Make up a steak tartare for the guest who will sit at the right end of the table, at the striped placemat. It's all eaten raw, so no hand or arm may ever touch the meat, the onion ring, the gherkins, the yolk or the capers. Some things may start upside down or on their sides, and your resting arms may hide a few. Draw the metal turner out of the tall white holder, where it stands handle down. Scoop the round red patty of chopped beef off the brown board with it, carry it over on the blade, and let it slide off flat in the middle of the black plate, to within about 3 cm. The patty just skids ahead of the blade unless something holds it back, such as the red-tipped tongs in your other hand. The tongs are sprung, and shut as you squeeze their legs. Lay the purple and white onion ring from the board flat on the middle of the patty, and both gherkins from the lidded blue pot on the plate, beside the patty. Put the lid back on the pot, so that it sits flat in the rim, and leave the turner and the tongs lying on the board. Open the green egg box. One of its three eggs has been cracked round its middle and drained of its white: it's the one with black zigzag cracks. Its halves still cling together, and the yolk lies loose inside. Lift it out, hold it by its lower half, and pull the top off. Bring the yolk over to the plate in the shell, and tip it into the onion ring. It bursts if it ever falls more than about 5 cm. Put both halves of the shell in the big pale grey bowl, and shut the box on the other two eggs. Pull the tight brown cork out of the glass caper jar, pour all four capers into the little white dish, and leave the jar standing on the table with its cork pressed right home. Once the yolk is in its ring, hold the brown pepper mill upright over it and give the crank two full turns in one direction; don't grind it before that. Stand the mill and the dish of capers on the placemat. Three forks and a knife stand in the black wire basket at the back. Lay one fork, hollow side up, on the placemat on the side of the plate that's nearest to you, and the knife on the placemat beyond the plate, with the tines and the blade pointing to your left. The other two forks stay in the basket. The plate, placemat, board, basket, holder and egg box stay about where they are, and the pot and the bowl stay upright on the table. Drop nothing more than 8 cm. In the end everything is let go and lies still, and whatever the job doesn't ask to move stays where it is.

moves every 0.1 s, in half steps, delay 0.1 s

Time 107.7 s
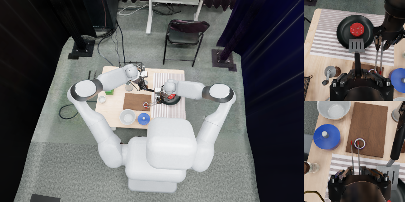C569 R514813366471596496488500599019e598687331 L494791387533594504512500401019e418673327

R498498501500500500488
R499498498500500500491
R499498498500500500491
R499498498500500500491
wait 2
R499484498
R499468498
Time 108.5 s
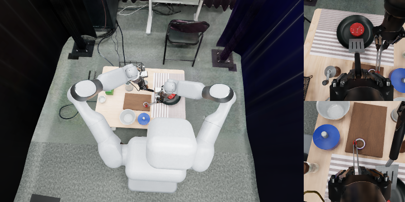C569 R514812366471596496488500599015e598685330 L494791387533594504512500401019e418673327

R498448501
R497438500e497450481
R496460501e494462490
R500490500
R502506493
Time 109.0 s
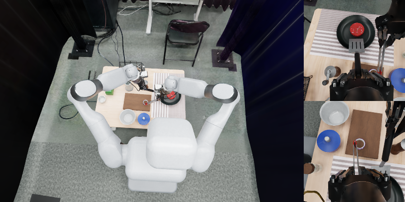C569 R514802366471596497488499599015e598678327 L494791387533594504512500401019e418673327

R499502496
hold
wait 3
R529502509 L499486514508502501490
R555500521 L498472531518506500490
R547498523 L500478521513504497490
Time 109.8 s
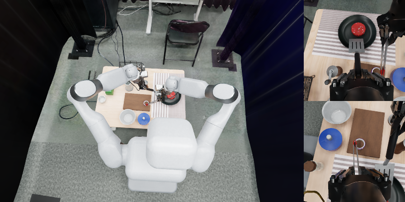C569 R517802366471595496487501599015e599678327 L494789389532594507511504401019e417672326

R541496523 L500476518513504497490
R556496525 L499468527520506499490e496474483
R573498535 L499458533523506499490e494472478
R547496523 L497474518513504500490
R547496523 L501466502509504498490
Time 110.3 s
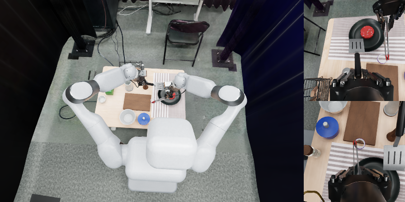C569 R531802372471596496488500599015e606678323 L493782396534592520506519402019e415668322

R558496527 L500448494511504498490
R573498535 L502432493514504498490
R547496523 L503454495510502499490
R547496523 L507476481499500498490
R558496527 L505486464492498499490
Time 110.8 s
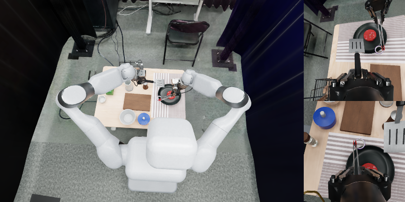C569 R544801377470595496487501599015e611679320 L493771394535590526504526404019e412663315

R574496534 L507484459489496499490
R548496525e521514490 L507486475492498499490e512476490
R547498523e519518491 L505522490490498501490e526490512
R553498525 L499556496486496502490
R568496533 L499574493480494501490
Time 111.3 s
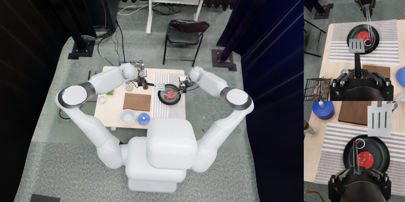C569 R557801383471596496487500599015e614681318 L494772389534592519506518402019e414660315

R549498523 L500550494486496499490
R540510518 L502550496486496499490
R541520517500502497490 L502562496482494500490e530526538
R551526519 L503576495480494501490e536534545
R530530514e508530503 L499546498490496501490
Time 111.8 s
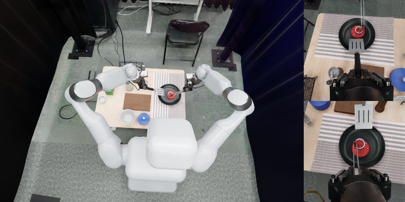C569 R570804388471596496488500599015e616684318 L494789387532594505511501401019e420667324

R512534505e508530503 L500516500
R497520500
R498504504 Le507496502
R500498506501500502514 Le507496502
R501498504
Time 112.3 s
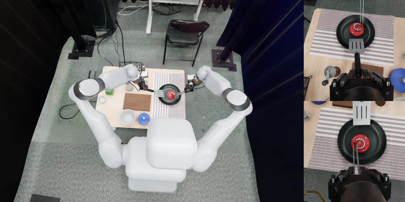C569 R572808388472596496488500599018e617688318 L494791387532595503512500401019e422668327

R501498504500500500496
R500498503502500499487
R500498503503500500489
R498498501500500500494
R500498503500500500495
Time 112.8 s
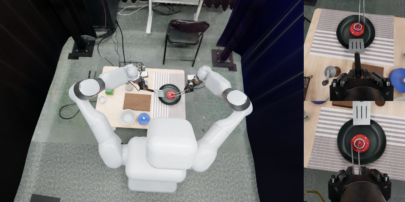C569 R572808388472596496488500599020e617688318 L494791387533594504512500401019e423668327

R498498504500500500495
R500498503501500502495
R500498503501500502505
hold
R498482501
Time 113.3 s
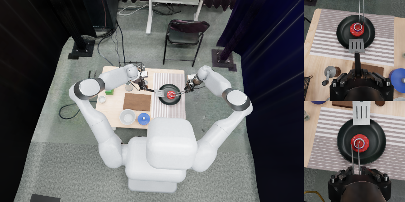C569 R572808389472596496488500599020e617688318 L494791387533594504512500401019e423668327

R498468501
R498474504
R497478503
R497476500 Le514490501
R498474504 Le517488501
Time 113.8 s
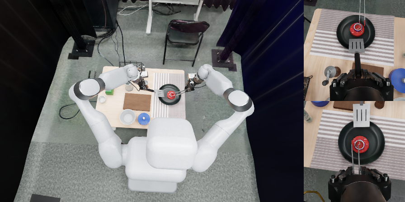C569 R572803389472596496488500599020e618686317 L495791387533594504512500401019e423668327

R498480504 L496502501
R498482501
R498482501
R498484501
R497484503
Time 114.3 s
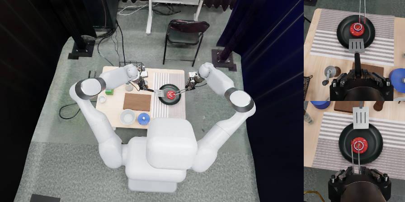C569 R572799389472596496488500599020e618684316 L494791387533594504512500401019e425666327

R497486503
R497490503 Le511492501
R498496501 Le511492501
hold
R498496501
